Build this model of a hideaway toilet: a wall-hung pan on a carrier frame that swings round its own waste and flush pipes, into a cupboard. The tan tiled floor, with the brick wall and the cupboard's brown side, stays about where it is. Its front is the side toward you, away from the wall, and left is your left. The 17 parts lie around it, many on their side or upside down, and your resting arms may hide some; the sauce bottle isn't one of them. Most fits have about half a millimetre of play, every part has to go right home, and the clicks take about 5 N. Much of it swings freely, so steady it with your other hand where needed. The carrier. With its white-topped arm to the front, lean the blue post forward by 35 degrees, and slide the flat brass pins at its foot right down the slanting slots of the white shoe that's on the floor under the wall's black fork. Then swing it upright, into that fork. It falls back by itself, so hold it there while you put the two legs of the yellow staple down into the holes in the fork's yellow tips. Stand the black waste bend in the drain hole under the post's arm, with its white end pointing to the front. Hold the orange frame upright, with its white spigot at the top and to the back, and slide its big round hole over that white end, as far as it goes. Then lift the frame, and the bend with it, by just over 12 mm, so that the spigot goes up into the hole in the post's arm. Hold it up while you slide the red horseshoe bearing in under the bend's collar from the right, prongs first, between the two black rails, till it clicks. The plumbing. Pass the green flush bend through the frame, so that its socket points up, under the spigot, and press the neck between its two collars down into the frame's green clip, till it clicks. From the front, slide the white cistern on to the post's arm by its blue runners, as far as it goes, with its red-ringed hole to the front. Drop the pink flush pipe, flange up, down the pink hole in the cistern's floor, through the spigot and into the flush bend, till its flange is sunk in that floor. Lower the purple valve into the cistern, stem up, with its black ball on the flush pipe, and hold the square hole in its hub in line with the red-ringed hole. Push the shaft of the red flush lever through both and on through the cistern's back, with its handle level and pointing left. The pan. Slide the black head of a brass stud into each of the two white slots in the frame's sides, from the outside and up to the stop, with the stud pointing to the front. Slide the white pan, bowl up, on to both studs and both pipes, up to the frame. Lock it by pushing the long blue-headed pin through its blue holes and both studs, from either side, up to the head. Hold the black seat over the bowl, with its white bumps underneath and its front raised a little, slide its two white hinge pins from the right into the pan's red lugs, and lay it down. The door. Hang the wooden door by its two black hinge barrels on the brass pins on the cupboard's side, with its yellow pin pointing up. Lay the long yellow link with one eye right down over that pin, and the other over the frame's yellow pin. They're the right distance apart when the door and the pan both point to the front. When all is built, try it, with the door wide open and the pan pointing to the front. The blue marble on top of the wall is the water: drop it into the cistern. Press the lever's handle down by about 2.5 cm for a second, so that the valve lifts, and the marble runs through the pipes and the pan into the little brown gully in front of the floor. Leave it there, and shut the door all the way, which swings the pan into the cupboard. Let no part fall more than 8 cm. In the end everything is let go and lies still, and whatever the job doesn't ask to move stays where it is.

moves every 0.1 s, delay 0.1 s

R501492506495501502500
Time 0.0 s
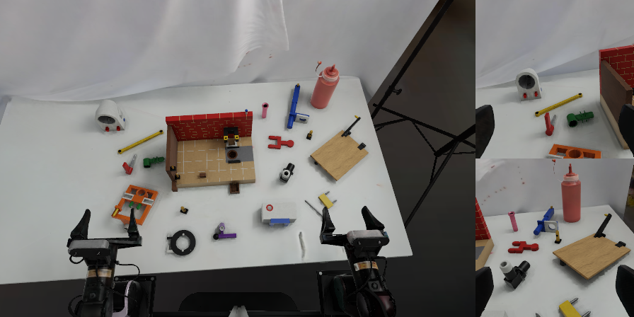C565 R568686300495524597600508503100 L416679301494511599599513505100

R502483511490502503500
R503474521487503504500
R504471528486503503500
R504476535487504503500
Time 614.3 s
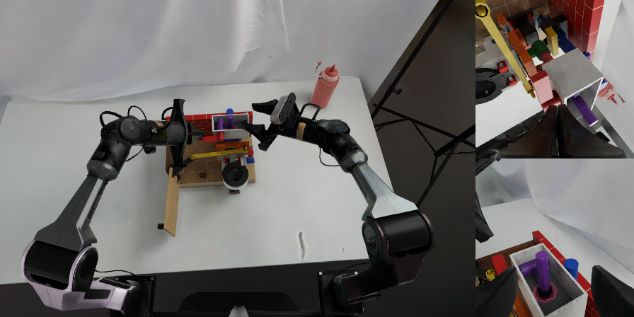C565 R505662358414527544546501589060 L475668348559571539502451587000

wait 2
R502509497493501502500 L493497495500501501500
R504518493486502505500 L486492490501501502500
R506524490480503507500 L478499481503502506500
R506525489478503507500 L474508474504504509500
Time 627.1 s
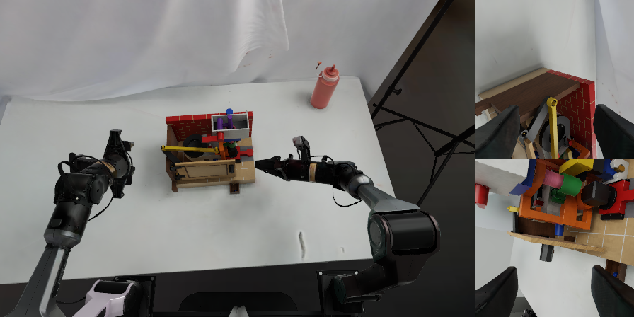C565 R515693334411537528543588520060 L427671334504575566507434575059

L503513481492501499500
L505514482492501499500
L506513482492502499500
L506513482492502499500
L506513483492502499500
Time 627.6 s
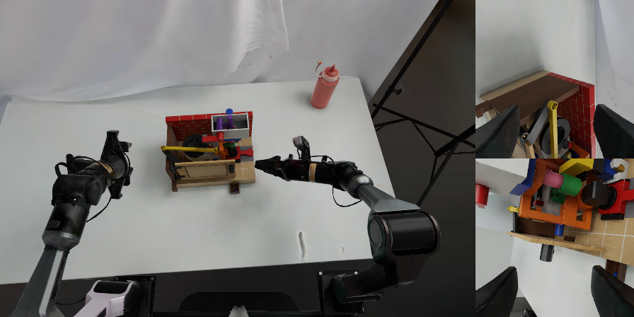C565 R515693334411537528543588520060 L426671334503575566506434575059

L505511486493501500500
L504507491496501500500
L503504495
L501501498
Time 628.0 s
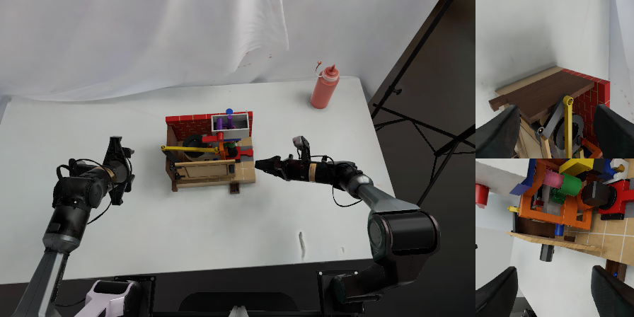C565 R515693334411537528543588520060 L427674330504579561507439579059

hold
hold
hold
hold
hold
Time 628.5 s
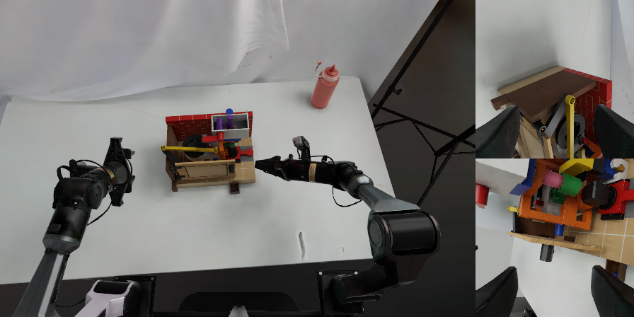C565 R515693334411537528543588520060 L427674329505579561507439579059

hold
hold
hold
hold
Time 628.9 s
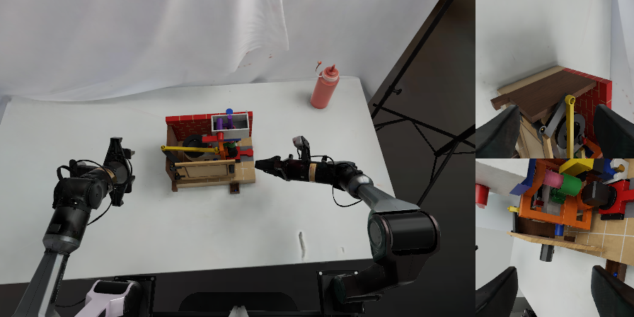C565 R515693334411537528543588520060 L427674329505579561507439579059

hold
hold
hold
hold
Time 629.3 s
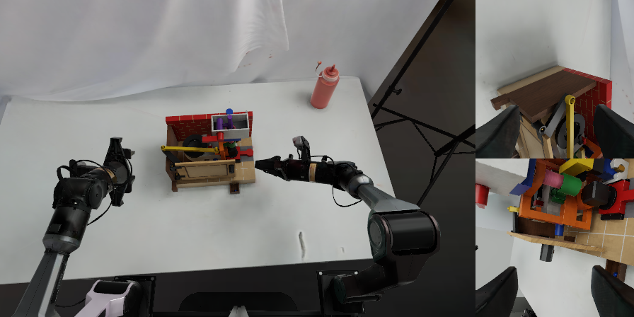C565 R515693334411537528543588520060 L427674329505579561507439579059

hold
hold
hold
hold
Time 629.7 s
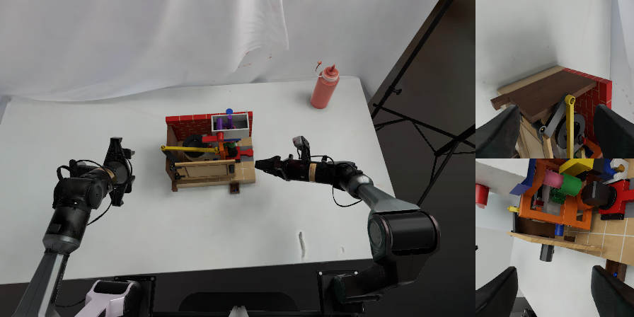C565 R515693334411537528543588520060 L427674329505579561507439579059

done
